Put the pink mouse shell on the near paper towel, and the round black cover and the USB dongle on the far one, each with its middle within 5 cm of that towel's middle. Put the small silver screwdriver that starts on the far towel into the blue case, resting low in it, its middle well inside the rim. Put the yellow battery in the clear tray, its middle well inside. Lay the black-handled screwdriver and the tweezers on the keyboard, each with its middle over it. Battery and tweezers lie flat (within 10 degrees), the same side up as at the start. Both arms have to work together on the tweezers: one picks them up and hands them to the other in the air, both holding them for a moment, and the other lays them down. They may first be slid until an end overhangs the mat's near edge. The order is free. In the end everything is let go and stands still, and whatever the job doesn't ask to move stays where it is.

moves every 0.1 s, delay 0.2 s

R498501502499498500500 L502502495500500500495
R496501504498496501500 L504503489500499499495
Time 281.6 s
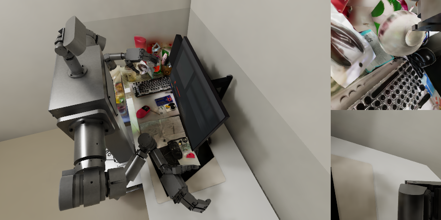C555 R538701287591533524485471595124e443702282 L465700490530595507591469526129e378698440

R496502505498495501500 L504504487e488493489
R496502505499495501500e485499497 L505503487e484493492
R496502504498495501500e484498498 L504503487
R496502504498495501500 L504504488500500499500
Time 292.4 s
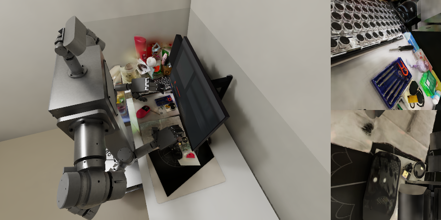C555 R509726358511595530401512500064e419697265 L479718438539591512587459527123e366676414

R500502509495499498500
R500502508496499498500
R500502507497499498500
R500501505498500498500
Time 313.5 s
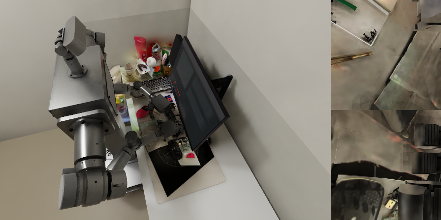C555 R517741372522597504403522500010e426698287 L495735396478595476594514470097e394695434

R500502499
R500503499500500500495
R500502500500500500495
hold
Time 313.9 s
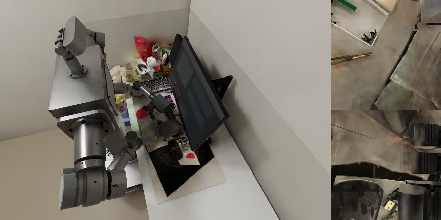C555 R517741372523597504403523500009e427698287 L495735396478595476594514470098e394695434

hold
hold
hold
hold
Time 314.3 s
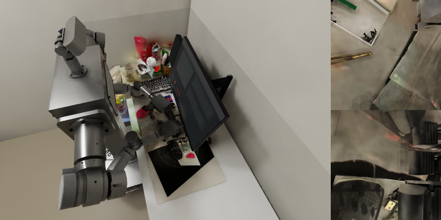C555 R518741372523597504403523500000e428698287 L495735395478595476594514470098e394695434

hold
hold
hold
hold
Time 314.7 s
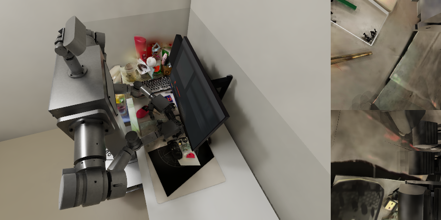C555 R518741372523597504403523500000e428698287 L495735395478595476594514470098e394695434

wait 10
R498496498500500500525
R497490497500500500525
R497492498500500500514
R496494497501499500510
R495492493501498500508
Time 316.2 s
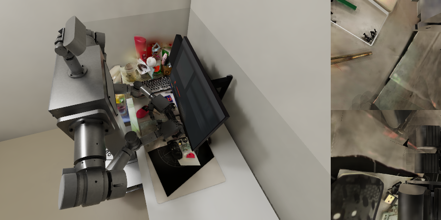C555 R517739371523597504403523500020e425698286 L495735396478595476594514470098e394695434

R494491492501497501505
R494492493
R495492494501498500500
R497495496
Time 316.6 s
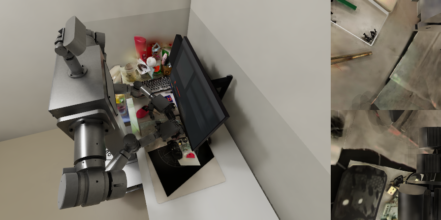C555 R515736368522597506403523498029e422697283 L495735396478595476594514470098e394695434

R496497496502497500500 L500498500
R495497495502496500500 L500496499500501500500
R495497494502496500500 L500496499
R496497494502497501500 L500496500
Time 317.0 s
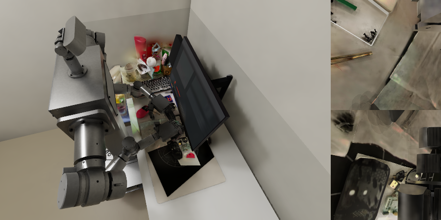C555 R513734366523597508403523495029e420697279 L495735396478595476594515470098e394695434

R496497495501497500500 L500496500
R496497496502497500500 L500496500500501500500
R497498496501497500500 L500497499
R498498497501498500500 L501497499
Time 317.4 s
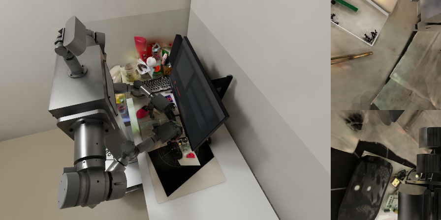C555 R512733365522597511403523491029e420697275 L495734396477594476594515470098e394695434

R497498497501498500500 L500497499
R498498497 L500498500
L501499499501503500500
L502498498501505500500
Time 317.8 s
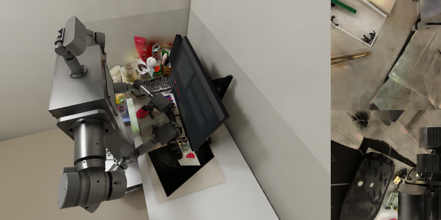C555 R511732363521597514403523488029e420698270 L495733396477594477594515469098e394695435

L502498498501506499500
L502499498500505499500
L502498498500504500500
L502498498501504500500
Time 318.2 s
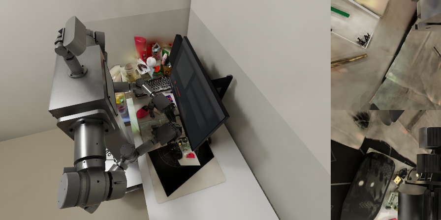C555 R510732363521597514403523488029e420697270 L496733395476595479592515464098e397696437

L501499499501503499500
L501499498500504499500
L501499498500504500500
L502499498501504500500
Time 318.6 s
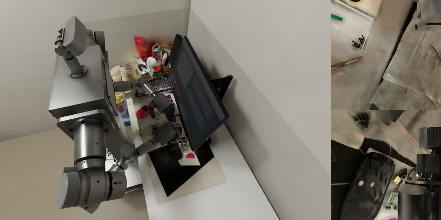C555 R510732363521597514403523488029e420697270 L496732394475595482590515458098e401697439

L502499498501505500500
L501499498500505500500
L502499498500504499500
L502499498501504499500
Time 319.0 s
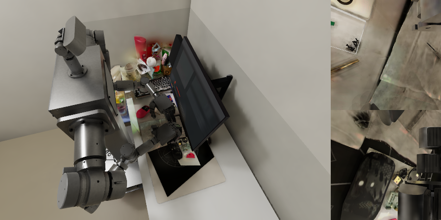C555 R510732363521597514403523488029e420697270 L497732394475595484587515453098e404697441

hold
hold
hold
hold
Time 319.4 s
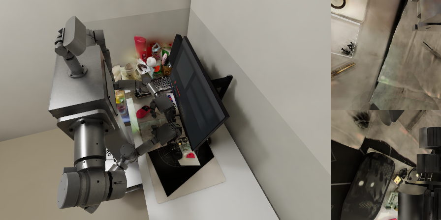C555 R510732363521597514403523488029e420697270 L497732393475596486585515449098e407697442

L499504500
L499508500
L500506500
L500503500
L500504500
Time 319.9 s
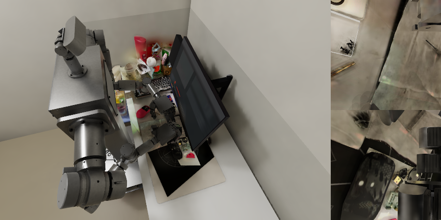C555 R510732363521597514403523488029e420697270 L497733393475596486584515448098e407697442

L497502499500494500500
L495500497500488500500
L496501498500492500500
L496501498499492501500
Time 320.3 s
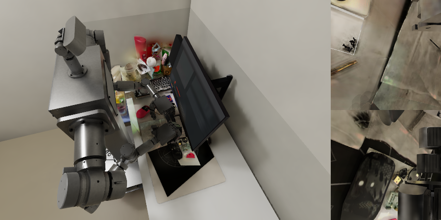C555 R510732363521597514403523488029e420697270 L497735393475596485586515452099e405697441

L496500498500489500500
L495501497500490500500
L495501497499491501500
L496500497500492501500
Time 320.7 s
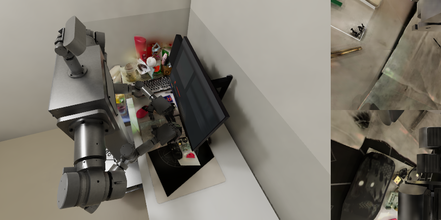C555 R510732363521597514403523488030e420697270 L495735392478596481593515466099e395695434

L497500498500492500500
L497500498500493500500
L497500498500494500500
L498501498500494500500
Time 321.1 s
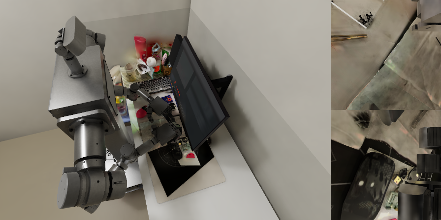C555 R510732363521597514403523488030e420697270 L494735391480596479596515478099e388692428

L498500498499494501500
L497500498499495501500
L498500498500495500500
L498501498500495500500
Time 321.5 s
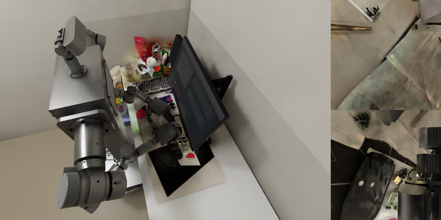C555 R510732363521597514403523488030e420697270 L493735390482596477598515486099e384688423

L498500498500495500500
L498500498500495500500
L498500498499495500500
L498500498499495501500
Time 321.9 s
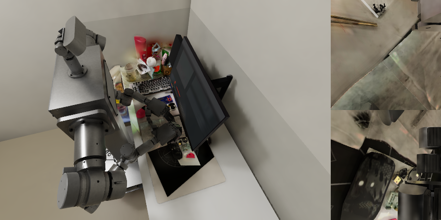C555 R510732363521597514403523488030e420697270 L492735389484596476599515493099e381685420

L498500498499495501500
L499500498500495500500
L499500498500497500500
hold
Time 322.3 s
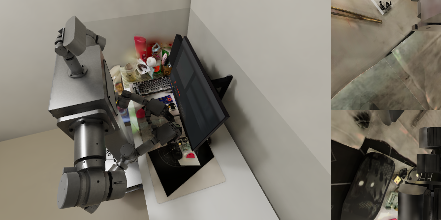C555 R510732363521597514403523488030e420697270 L492735389486596475599515501099e379682416

hold
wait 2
L502495504502506500500
L505491507504512500500
L505494508505509499500
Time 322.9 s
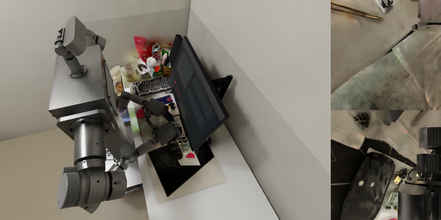C555 R510732363521597514403523488030e420697270 L491735389486596475599515502099e378681415

L507499507502509499500
L509500508500513500500
L509500508501511499500
L509499507501511499500
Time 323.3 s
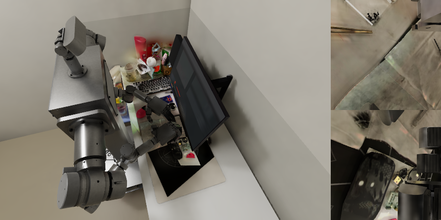C555 R510732363521597514403523488030e420697270 L493732391482596480598516485099e384688422

L509500508500513500500
L508500507501510500500
L508500506501509499500
L507501506500510499500
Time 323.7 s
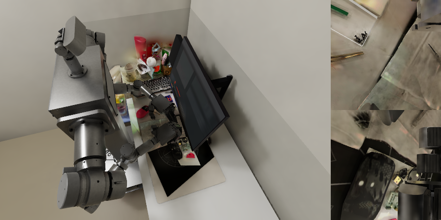C555 R510732363521597514403523488030e420697270 L497733394479596483594515470099e394694431

L508500507500510500500
L506500505500507500500
L504503503500504500500
L502506502500503500500
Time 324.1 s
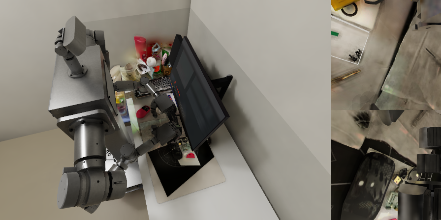C555 R510732363521597514403523488030e420697270 L500733396477596487589515457099e405696438

L501505502500503500500
L498503501
L496501500
L495500499
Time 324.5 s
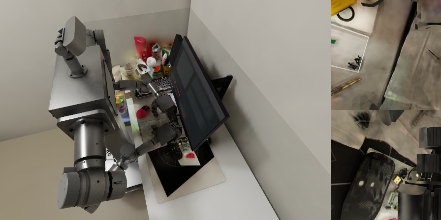C555 R510732363521597514403523488030e420697270 L500735397476596488587515453099e408696441

L496500499
L497500499
L496500499
L496500499
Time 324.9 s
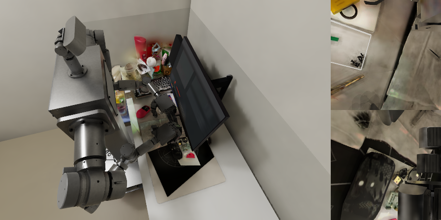C555 R510732363521597514403523488030e420697270 L499735397476596488587515453099e407696441

L497501500
L498500500
L497500499
L498500499
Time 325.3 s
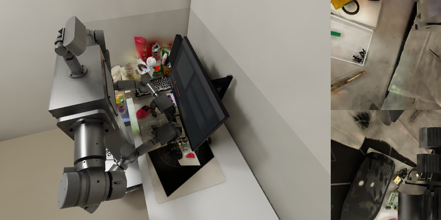C555 R510732363521597514403523488030e420697270 L498735397476596488587515453099e406697441

L498500500
L498500500
L498500499
L497501499
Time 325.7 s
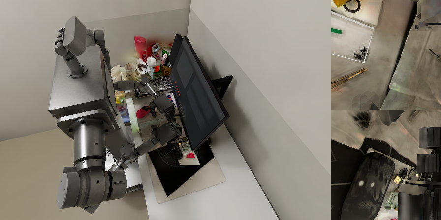C555 R510732363521597514403523488030e420697270 L497735397477596488587515453099e405697440

L497501500
L497500500
L498500499
L498500499
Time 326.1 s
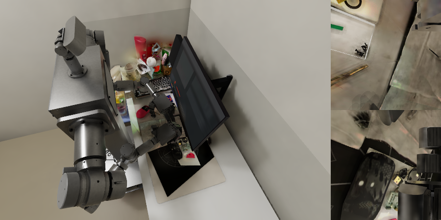C555 R510732363521597514403523488030e420697270 L496735396476596488587515453099e404697440

hold
hold
hold
hold
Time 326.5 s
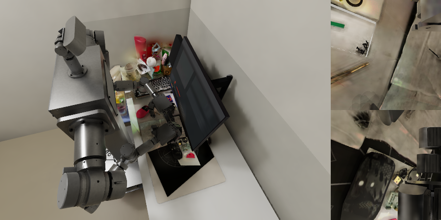C555 R510732363521597514403523488030e420697270 L495735396477596488587515453099e403697440

R501500494502499501500 L500498499
R502499488502498501500 L501496497500501500500
R502499486501498501500 L501495496500502500500
R502498487502498501500 L500494497500502500500
R502498486502498501500 L501494497500502499500
R502499491 L501497498
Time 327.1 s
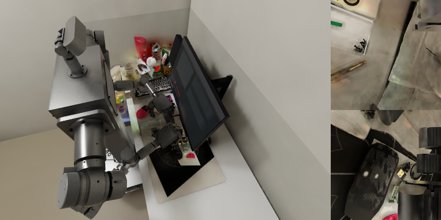C555 R511731358519597518404522486030e421697265 L495734395476596488586516451099e404697440

R501500491501499501500 L500499494500503500500
R502499488502498501500 L500500490500504500500
R502498486502498501500 L500499488500504500500
R502498486502498501500 L500499488500504500500
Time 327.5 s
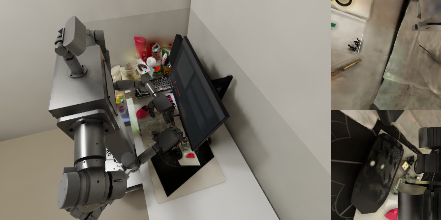C555 R511730355518596520404521484030e422697259 L495732394476596489585515449099e405697440

R502499487502498501500 L500500489500504500500
R502499492 L500500494
R501500497 L501500492501503500500
L501502488501504500500
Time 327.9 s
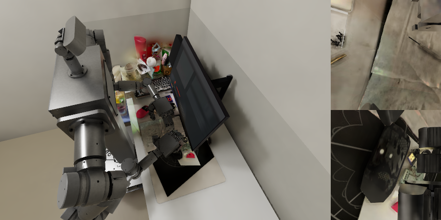C555 R511730349515596524404519482030e426697251 L495732389475596490581515444099e408696440

L500502486500505500500
L500501490499503500500
L500504496
L500508499
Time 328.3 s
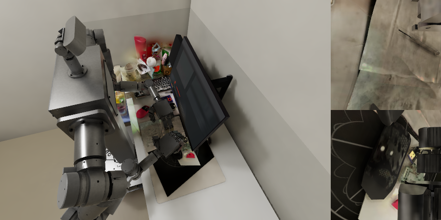C555 R512730348515596524404520481030e426696249 L495733384475596492578516439099e411695439

L500505505
L500501510
L500500513
L499500513
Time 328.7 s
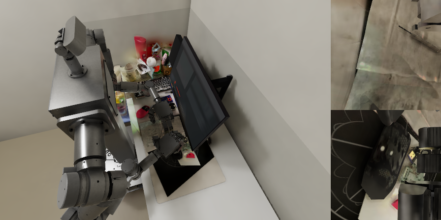C555 R512730348515596524404520481030e426696249 L495735383475596492577515438099e412695439

L499501511
L500501510
L500500510
L500500510
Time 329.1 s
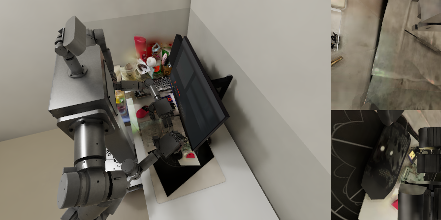C555 R512730348515596524404520481030e426696249 L495735389475596491577515438099e412696442

L500500509
L499500507
L499500506
L500501506
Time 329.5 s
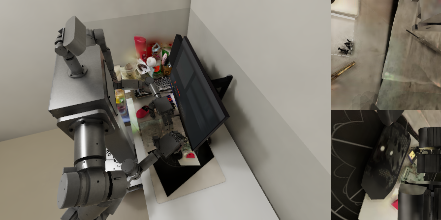C555 R512730348515596524404520481030e426696249 L495734392475596491577515438099e412696444

L500501506
L500500505
L500500505
L500501504
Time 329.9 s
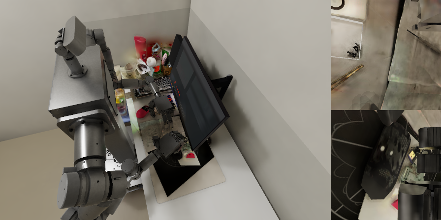C555 R512730348515596524404520481030e426696249 L495734395475596491577515438100e412697445

L500501503
L500500503
L500500504
L500500504
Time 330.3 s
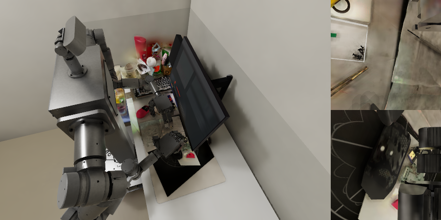C555 R512730348515596524404520481030e426696249 L495734396475596491577515438100e412697446

L499501503
L499501502
L500500503
L500500503
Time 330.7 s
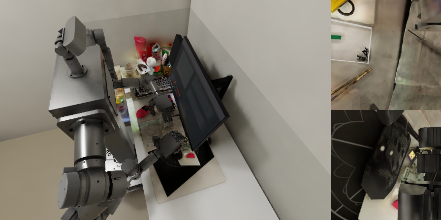C555 R512730348515596524404520481030e426696249 L495734398475596491577515438100e412697447

L500501503
L500501502
L500500502
L500500503
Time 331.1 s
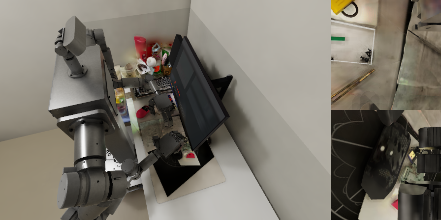C555 R512730348515596524404520481030e426696249 L494734398475596491577515438100e412697447

L500500503
L500500503
hold
hold
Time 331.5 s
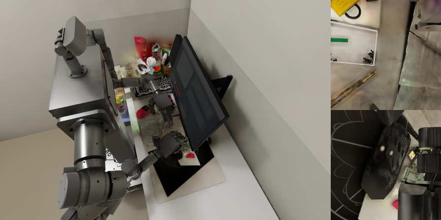C555 R512730348515596524404520481030e426696250 L494734400475596491577515438100e412697448

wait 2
R499499506500499500500
R497499511500498500500
R496498514500497500500
R497498514
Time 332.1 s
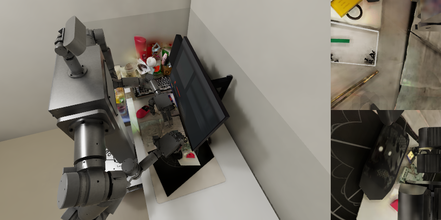C555 R512730349515596524404520481030e426697251 L494734400475596491577515438100e412697448

R497499512501498500500
R497499512501498500500
R498499511500498499500
R499499506
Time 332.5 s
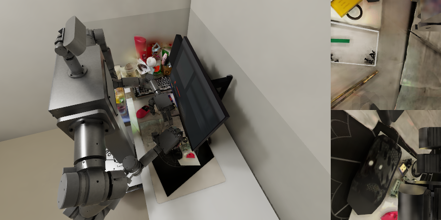C555 R511729355514596525405520478030e426698254 L494734400475596491577515438100e412697448

R499499505500499500500
R498499507500498500500
R498499508
R498499507
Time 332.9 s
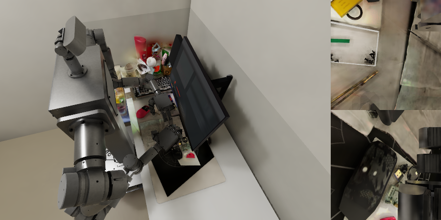C555 R510729357515596525405521476030e427698256 L494734400475596491577515438100e412697448

R498499506500499500500
R499500506
R499500505
R499499505500499500500
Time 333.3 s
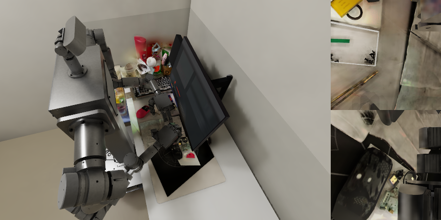C555 R509728361514596525406521474030e427699258 L494734400475596491577515438100e412697448

R499499504
R499500504
R499500504500499500500
R499499503
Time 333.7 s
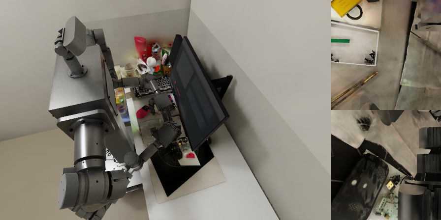C555 R509728363514596526406521473030e426699260 L494734400475596491577515438100e412697448

R499500502
R499500502
R500499503
R500499503500499500500
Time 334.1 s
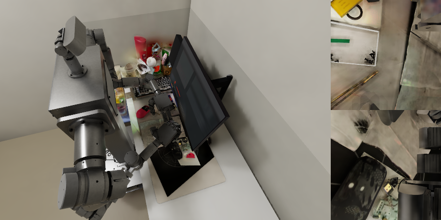C555 R508728364513596526406521472030e426699261 L494734400475596491577515438100e412697448

R499500502e503501499
R499500502
R499500502
R499500502
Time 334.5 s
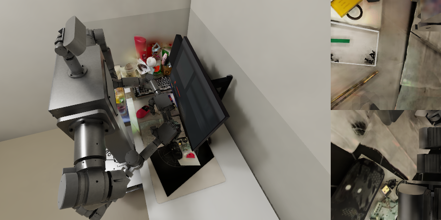C555 R508728365513596526406521471030e426699262 L494734400475596491577515438100e412697448

R500500503
R500500503500499500500
R499500502
hold
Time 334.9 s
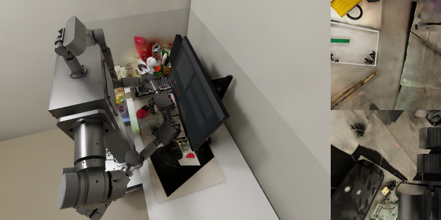C555 R508728366513596525406521471030e426699262 L494734400475596491577515438100e412697448

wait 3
L500501502
L499502503
L499501502
L499501503
L499500504
